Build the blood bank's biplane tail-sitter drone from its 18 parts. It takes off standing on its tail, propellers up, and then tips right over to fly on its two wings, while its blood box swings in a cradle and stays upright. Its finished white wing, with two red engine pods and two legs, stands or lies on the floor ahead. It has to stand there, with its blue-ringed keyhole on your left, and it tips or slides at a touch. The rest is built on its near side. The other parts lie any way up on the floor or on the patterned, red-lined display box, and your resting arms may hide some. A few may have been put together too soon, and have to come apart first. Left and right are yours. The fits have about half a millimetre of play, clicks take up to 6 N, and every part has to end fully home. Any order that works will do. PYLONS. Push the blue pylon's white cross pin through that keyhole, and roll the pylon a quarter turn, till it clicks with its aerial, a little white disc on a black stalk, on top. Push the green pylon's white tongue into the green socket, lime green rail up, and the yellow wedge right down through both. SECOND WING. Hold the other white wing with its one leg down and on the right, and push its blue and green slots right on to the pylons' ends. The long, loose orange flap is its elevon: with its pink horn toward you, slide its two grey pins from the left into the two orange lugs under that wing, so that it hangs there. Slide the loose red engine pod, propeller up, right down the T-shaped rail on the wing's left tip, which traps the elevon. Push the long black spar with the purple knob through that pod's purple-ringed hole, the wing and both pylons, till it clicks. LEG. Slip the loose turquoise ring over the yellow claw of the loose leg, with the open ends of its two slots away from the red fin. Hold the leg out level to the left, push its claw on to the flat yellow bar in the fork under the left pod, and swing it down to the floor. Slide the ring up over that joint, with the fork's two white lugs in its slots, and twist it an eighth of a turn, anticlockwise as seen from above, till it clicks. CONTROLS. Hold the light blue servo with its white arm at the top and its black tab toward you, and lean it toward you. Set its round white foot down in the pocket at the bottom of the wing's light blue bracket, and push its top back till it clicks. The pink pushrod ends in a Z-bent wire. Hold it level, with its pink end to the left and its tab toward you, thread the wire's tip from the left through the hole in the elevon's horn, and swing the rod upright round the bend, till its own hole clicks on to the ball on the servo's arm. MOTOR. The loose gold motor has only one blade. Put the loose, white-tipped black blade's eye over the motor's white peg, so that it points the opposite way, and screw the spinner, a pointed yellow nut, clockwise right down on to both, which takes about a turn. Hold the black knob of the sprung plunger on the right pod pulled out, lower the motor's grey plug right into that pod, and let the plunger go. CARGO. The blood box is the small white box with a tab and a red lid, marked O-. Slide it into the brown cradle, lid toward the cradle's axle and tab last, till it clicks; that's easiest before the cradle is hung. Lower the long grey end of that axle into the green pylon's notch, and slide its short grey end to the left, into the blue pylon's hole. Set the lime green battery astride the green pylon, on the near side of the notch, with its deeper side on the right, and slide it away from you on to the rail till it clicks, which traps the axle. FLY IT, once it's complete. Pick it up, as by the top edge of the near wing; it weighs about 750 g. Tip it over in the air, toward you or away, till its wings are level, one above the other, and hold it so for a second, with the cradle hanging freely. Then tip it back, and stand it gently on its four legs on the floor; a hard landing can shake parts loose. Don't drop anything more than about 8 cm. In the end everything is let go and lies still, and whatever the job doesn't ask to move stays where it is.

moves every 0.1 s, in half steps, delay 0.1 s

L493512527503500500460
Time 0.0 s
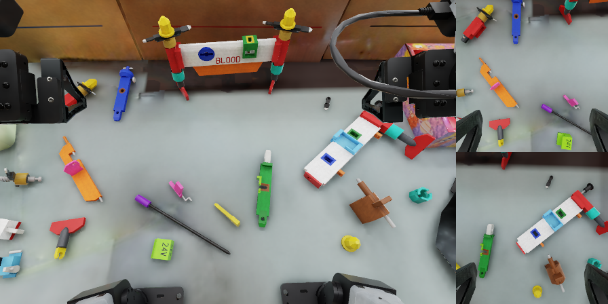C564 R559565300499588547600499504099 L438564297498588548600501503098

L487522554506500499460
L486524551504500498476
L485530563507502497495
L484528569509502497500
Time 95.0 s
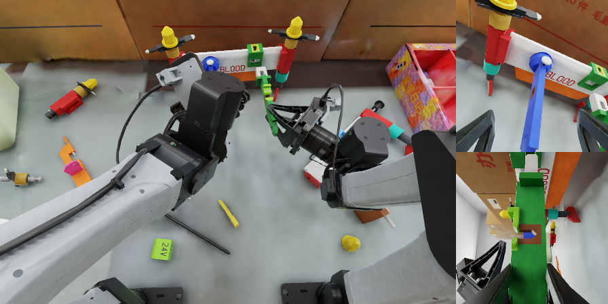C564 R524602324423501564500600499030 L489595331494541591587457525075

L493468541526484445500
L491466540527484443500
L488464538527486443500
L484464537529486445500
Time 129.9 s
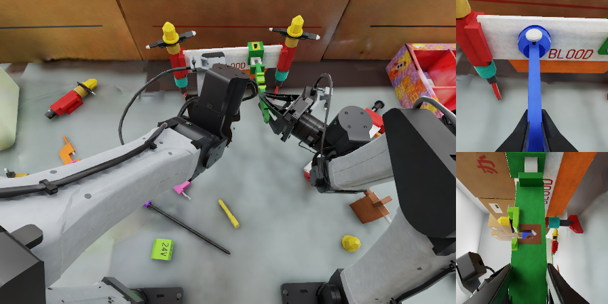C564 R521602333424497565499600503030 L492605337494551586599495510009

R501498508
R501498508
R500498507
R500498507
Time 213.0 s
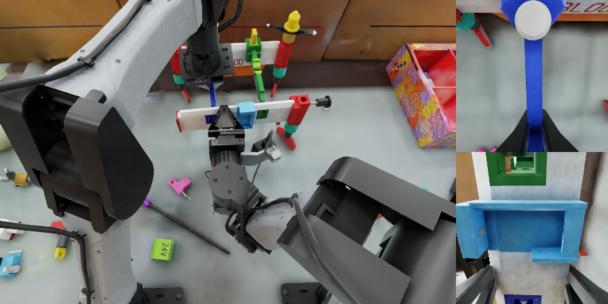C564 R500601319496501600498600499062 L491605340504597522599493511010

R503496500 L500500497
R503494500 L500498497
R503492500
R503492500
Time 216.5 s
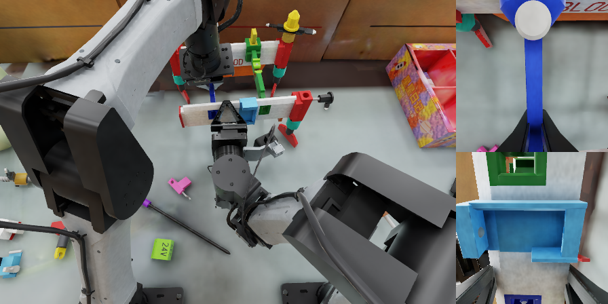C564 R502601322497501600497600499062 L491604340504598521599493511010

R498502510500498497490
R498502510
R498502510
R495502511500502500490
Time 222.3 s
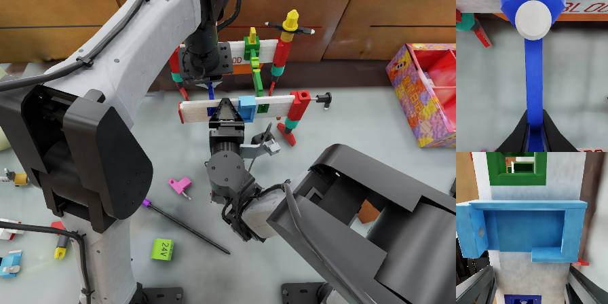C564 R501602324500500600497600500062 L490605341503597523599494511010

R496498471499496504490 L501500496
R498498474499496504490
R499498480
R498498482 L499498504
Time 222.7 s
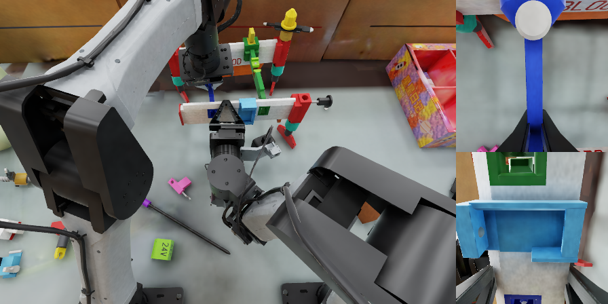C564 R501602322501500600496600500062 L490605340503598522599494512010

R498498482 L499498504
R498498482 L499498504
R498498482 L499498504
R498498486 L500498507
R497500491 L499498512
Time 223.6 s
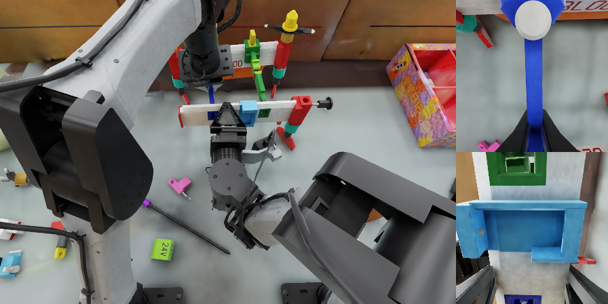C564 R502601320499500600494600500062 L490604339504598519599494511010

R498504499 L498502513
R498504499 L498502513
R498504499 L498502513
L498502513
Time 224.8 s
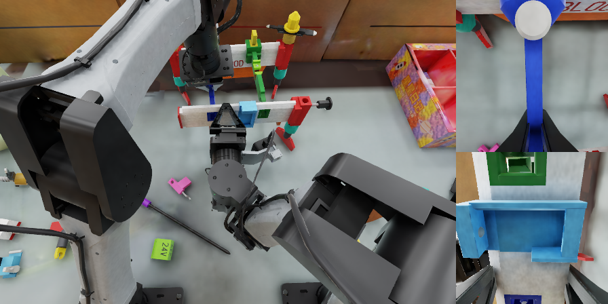C564 R501601320499500600494600500062 L491605339505598521599493509010

L497500505
L495502504
R503502502 L496502499
R503502502 L496502499
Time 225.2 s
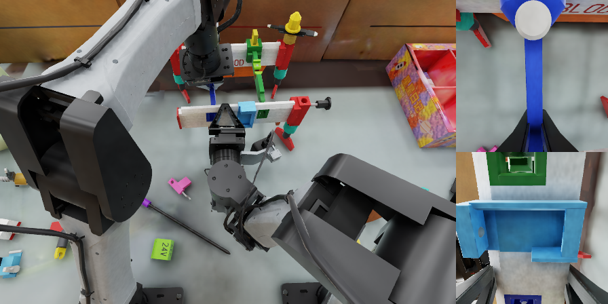C564 R501601320498500600494600500062 L491604340505597522599492510010

R503502502 L496502499
R504500501498500496490 L496502499498498503491
R506498499 L496502499497498508491
R507498497497498493490 L495502497498498510491
R508494496497500493490 L495502497498498510491
R508494496 L493502495498500513491
R507492497 L493502495498500513491
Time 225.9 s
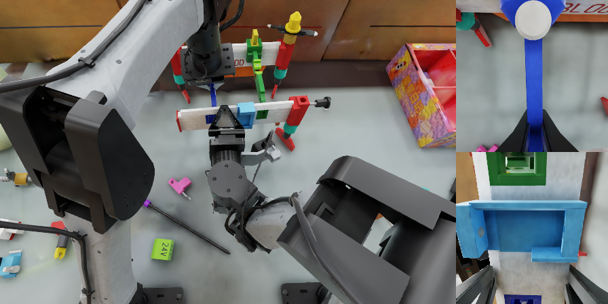C564 R500602319496502600496600498062 L491604340504598522599494511010

R506490499 L492504497498500513491
R507488500 L491504496498500510491
R507488500 L491506496496500509491
R507488500 L492504497497500508491
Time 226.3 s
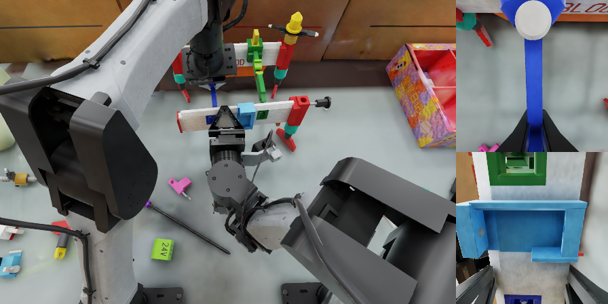C564 R501602319496503600497600497062 L491604340501598522599496510010

R504494501 L492504497497500508491
R503496500 L492504497498500506491
L494502498
L497500498
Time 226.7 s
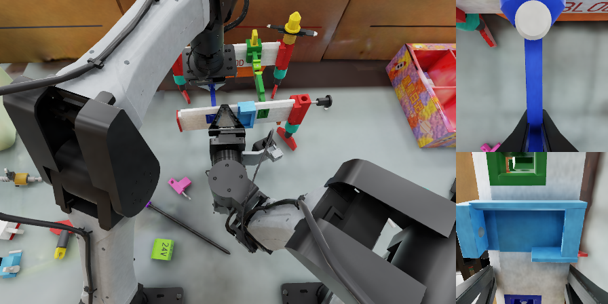C564 R501601319496502600498600498062 L491605340499598521599499510010

hold
hold
hold
hold
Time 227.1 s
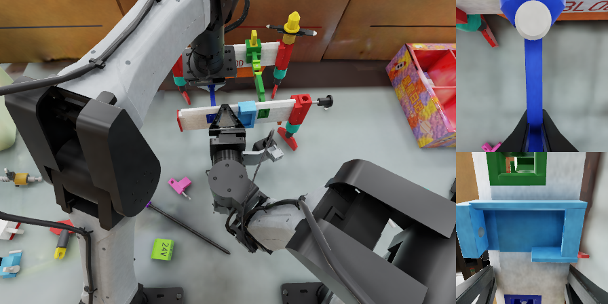C564 R501601319497502600498600498062 L491605339498598521599500510010

hold
R502500501
R503502500503500502490
R504502501
R504504501503502502490
R504506505
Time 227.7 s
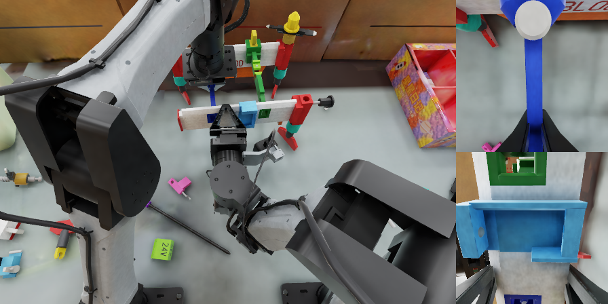C564 R501600319497501600497600499062 L491605339498598521599500510010

R501510508
R501512513
R499514516
R497512518
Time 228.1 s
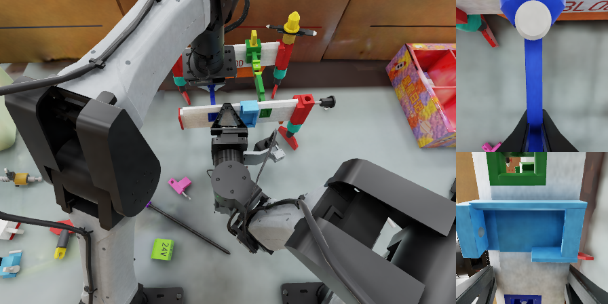C564 R502600319498500600496600500062 L491605339498598521599500510010

R493508520
R491506516
R491504516
R491504513
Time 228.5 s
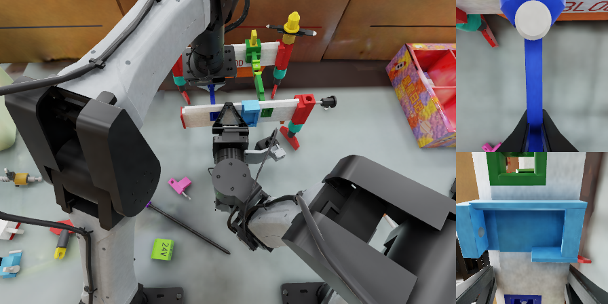C564 R503601320499500600497600500062 L491605340498598521599500510010

R491504513
R491504513
R491504513
R493502510
R495500504
hold
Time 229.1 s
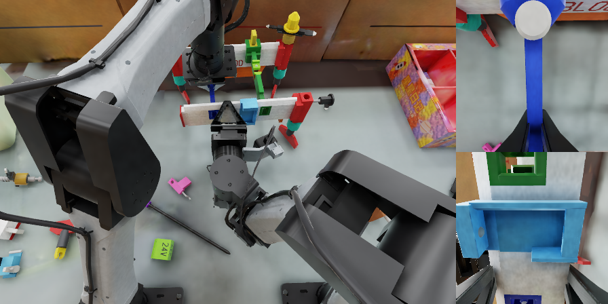C564 R502601322499501600497600499062 L490605340498598521599500511010

hold
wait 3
R500498500502502504490
hold
R499496502
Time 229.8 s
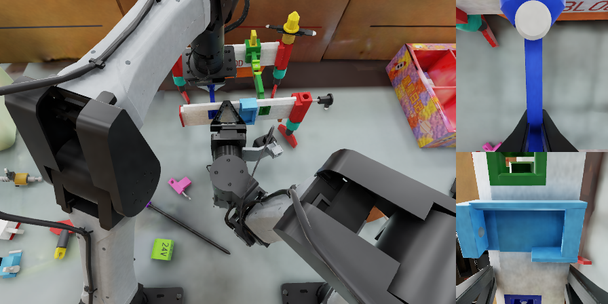C564 R502602322499500600497600500062 L490605339498598521599500511010

R499496502498502503490
R499496504499500504490 L501500498
R500496507
R500496507502498504490
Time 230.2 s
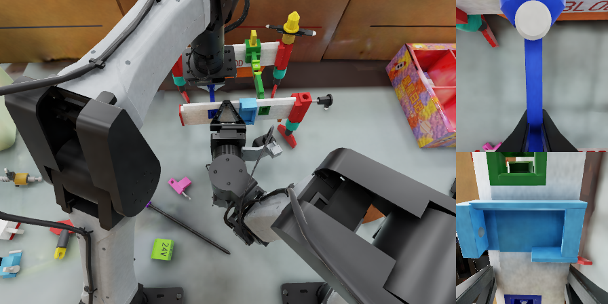C564 R502602322499500600496600500062 L490605340498598521599500510010

R500496510505500503490
R500498510503502502490
R499498509 L500500497
R499496509498502499490
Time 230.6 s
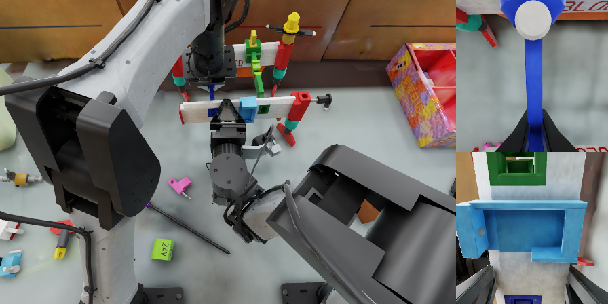C564 R502602323499499600495600501062 L490605340498598521599500510010

R498496510
R499496512498500499490 L502500497
R500496510497496500490
R501496508499496502490 L500500497
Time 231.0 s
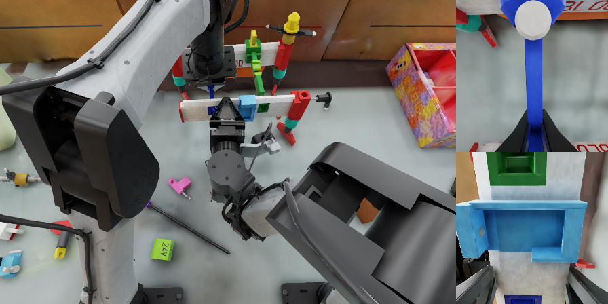C564 R501602324500500600496600500062 L490605339498598521599500510010

R500498507502496501490
R500496507503500502490 L500498497
R497496508
R499496509
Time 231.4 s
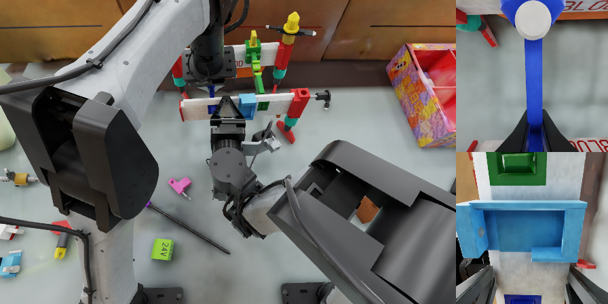C564 R501602325499500600496600500062 L491605339498598521599499511010

R499496509499500502490
R500496507
R498496506
R499496504 L498500496
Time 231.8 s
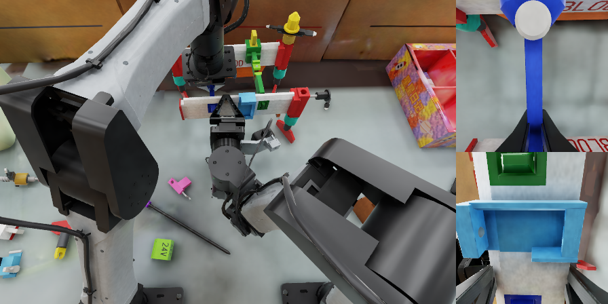C564 R501602326500500600496600500062 L491605339499598521599499510010

R499496504 L498500496
R499496504
R500496503
R499496502
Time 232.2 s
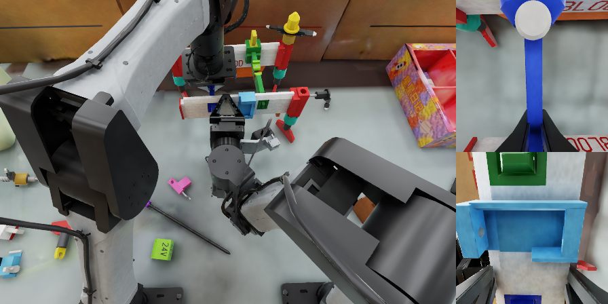C564 R501602327500500600496600500062 L491605339498598521599499510010

R500496500
R500496500
hold
hold
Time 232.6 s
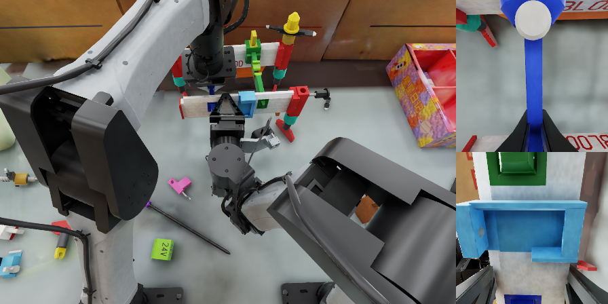C564 R501602327499501600496600499062 L491605339498598521599499510010

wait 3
R501498498503500500490
hold
L500500500
R500498500 L501500498
R502498501
R500500503 L501502496
L501504496
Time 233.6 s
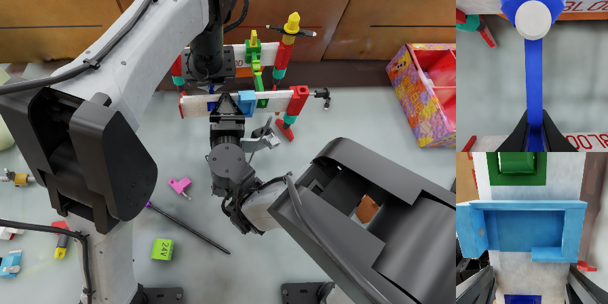C564 R501601327499500600495600500062 L490604339498598521599499510010

L502506497
L502506497
R503502502 L504506498
R502502501 L502506497
R503502502 L504506498
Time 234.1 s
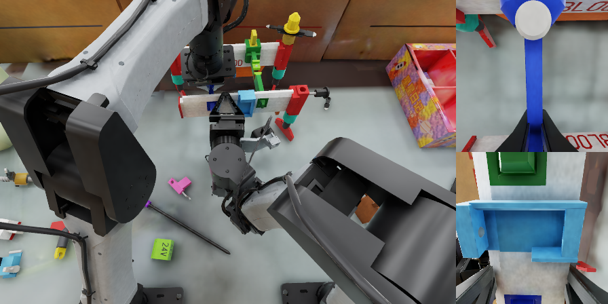C564 R501601327499500600495600500062 L490604339498598522599499510010

R503502502 L504506498
R502502501 L503506500
L502506497
L502506497
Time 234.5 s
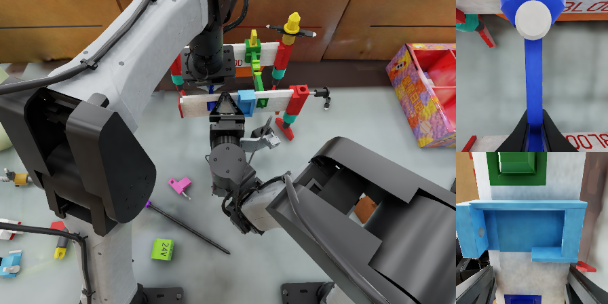C564 R501601327499499600495600501062 L490604339498598522599499511010

L502506497
L504504498
L504504498
L504502498
L502502497
L501502498
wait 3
R502500501500500500521
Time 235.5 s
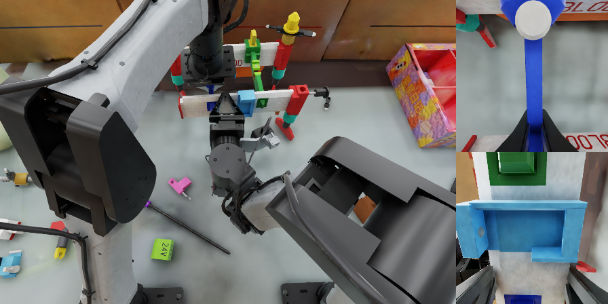C564 R501601327499499600496600501062 L490604339498598522599500511010

R502500501500500500521
R500500500500500500519
R497510498 L501502506
R495512497496498495500 L500502507
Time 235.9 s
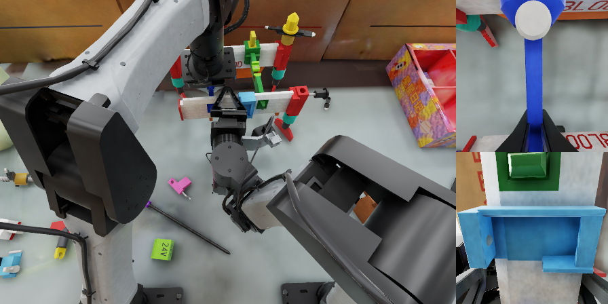C564 R502600328500497600494600503081 L490604338498598521599500512010

R495512497496498495500 L500500507
R495512497496498495500 L500500507
R497512498496498495500 L501500506
R500512497 L501502506
R501512498 L499502504
R501510498 L499502504
R501510498 L499502504
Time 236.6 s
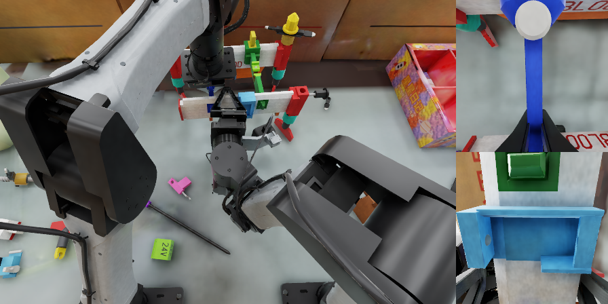C564 R502600328500498600495600502081 L490604338498598521599500512010

R500508497 L499500504
R500506497 L499502504
R501506498 L499502504
R500504500
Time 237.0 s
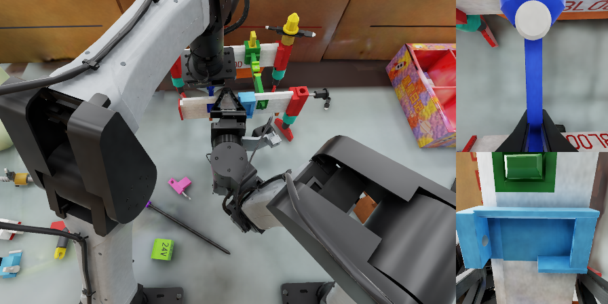C564 R502601328499499600496600501081 L490604338497598521599500511010

hold
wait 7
L502498501500498500524
L502498501500498500524
L502498501500498500518
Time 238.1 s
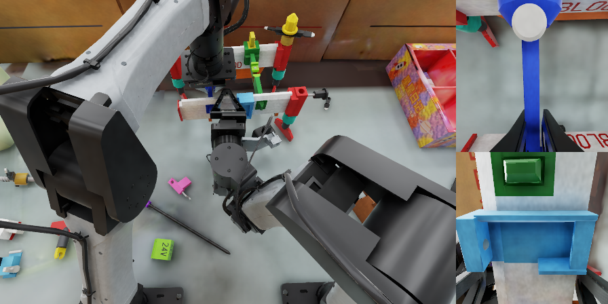C564 R502601327499499600496600501081 L491605338498598521599499510023

L495502497
L495504494
L495504494
L493502493
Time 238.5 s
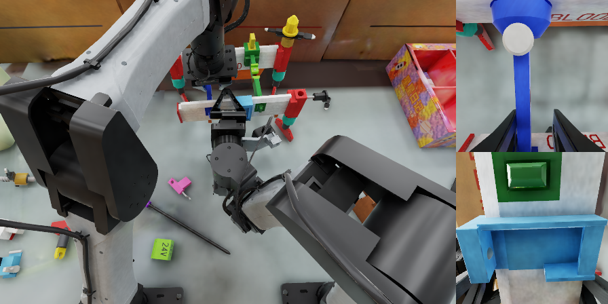C564 R502601327499499600496600501081 L491604339500598522599498510032

L495502494
L495500494
L497500498
hold
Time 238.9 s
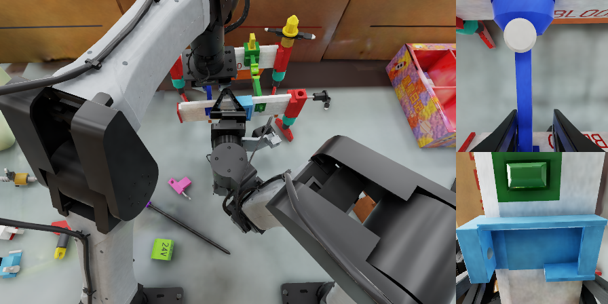C564 R502601327499499600496600501081 L491604339499598521599499510032

hold
hold
hold
R498500489 L494490498
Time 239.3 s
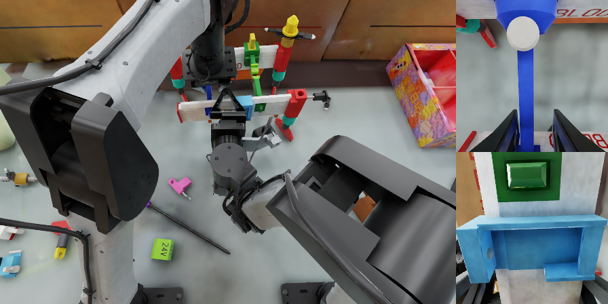C564 R502601327499499600496600501081 L491604338498598521599500511032

R496502478 L485482497
R499502460 L487466494
R502500445 L491452489
R508478447502502504500 L478448487499504502500
R515452454505504506500 L461460483495506507500
